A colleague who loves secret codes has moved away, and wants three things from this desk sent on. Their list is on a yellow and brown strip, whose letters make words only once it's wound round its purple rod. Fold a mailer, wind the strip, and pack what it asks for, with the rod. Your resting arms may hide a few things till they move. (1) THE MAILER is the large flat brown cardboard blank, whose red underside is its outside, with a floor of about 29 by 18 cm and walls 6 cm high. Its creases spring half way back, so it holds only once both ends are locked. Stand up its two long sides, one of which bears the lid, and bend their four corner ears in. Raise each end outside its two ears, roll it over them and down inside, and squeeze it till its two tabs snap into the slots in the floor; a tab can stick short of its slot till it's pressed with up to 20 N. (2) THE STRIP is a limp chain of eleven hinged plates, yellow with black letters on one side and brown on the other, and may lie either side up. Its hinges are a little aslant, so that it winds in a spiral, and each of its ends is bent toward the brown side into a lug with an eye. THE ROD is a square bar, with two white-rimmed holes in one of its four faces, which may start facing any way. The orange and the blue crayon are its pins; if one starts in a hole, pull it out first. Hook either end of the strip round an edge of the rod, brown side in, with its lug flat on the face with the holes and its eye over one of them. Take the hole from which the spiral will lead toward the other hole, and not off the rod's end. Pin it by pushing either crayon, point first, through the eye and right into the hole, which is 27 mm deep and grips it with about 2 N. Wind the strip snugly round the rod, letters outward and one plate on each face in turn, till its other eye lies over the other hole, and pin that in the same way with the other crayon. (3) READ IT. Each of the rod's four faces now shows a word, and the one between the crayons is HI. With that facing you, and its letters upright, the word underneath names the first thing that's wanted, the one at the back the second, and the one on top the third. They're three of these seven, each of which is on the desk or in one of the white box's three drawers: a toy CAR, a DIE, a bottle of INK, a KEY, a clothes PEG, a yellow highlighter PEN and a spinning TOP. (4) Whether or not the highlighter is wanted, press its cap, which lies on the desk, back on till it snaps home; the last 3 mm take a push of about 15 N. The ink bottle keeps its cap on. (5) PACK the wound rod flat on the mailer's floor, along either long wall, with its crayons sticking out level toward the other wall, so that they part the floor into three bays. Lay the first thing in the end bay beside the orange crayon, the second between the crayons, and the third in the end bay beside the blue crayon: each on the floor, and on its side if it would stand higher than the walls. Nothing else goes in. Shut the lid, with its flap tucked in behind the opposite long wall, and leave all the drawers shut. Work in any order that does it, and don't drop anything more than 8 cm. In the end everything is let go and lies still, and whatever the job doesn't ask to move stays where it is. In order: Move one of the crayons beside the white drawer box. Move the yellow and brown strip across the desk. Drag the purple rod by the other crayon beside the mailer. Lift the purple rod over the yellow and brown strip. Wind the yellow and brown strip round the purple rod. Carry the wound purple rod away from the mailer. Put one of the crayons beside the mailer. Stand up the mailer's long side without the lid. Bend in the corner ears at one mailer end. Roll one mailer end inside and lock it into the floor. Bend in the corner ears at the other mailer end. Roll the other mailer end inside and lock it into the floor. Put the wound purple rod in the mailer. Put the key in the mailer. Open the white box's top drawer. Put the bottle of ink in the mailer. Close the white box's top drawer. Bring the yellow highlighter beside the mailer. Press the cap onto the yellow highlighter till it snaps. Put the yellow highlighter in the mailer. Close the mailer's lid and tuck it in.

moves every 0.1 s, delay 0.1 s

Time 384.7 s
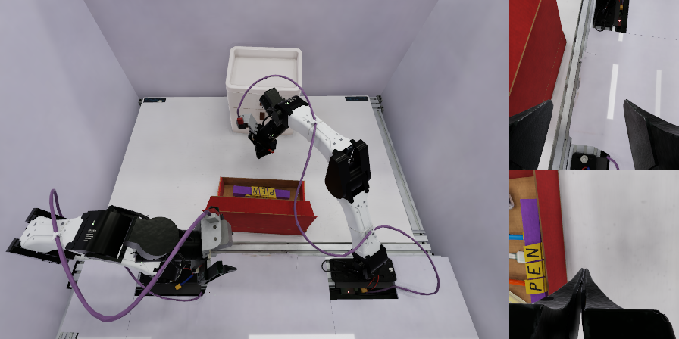C559 R497686376437577490511522597000 L485642281585551512515498401075

R494480513507495510500 L451579515523499536500
R495480511506496509500 L449574528532497539500
R496480511506497509500 L446569540539496540500
R497483509504498508500 L451551551548495540500
R497487506503498506500 L455536558553494539500
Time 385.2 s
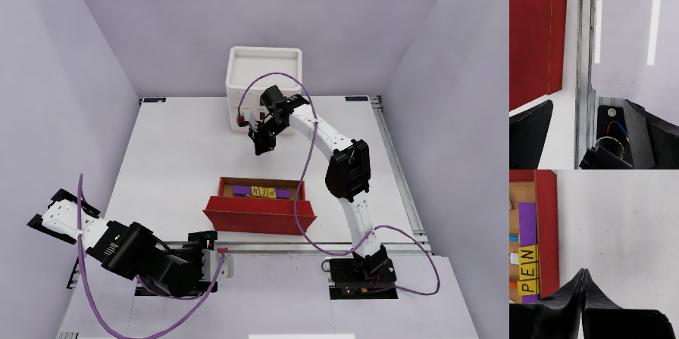C559 R496684379433574491507518598000 L468670285556577530503534406075

R497489502502499504500 L484516548542495528500
R496492500502499502500 L510504535529496516500
R498496499 L532496524517498507500
R499498498 L545494516511502502500
R499498498 L553492512508504500500
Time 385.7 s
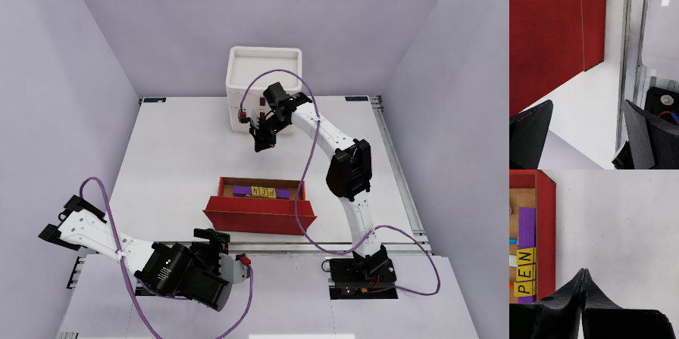C559 R496682380430571492505516599000 L468676295532576557497560420075

R500498498 L557491510507505499500
R500498499 L551493519506505499500
R501498499 L545495528505505500500
R501498500 L540500534504505501500
R501498500 L540504535504506501500
